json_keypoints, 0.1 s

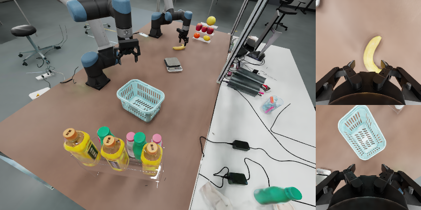R 330 -535 309, -1 0 -100, -66 -75 1, 85. L 412 371 68, 0 1 -100, -82 57 0, 85. Camera 755 -1085 759, -23 59 -78, 90 43 7
{"right": {"points": [331.8, -534.8, 429.1, 365.1, -495.6, 308.7, 295.7, -574.2, 309.6]}, "left": {"points": [411.8, 369.9, 187.9, 368.7, 400.5, 68.1, 455.0, 340.7, 67.8]}}

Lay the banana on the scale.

{"right": {"points": [331.7, -534.8, 429.0, 365.0, -495.5, 308.5, 295.6, -574.2, 309.4]}, "left": {"points": [412.4, 371.2, 183.3, 377.5, 395.1, 63.4, 447.4, 348.5, 63.1]}}
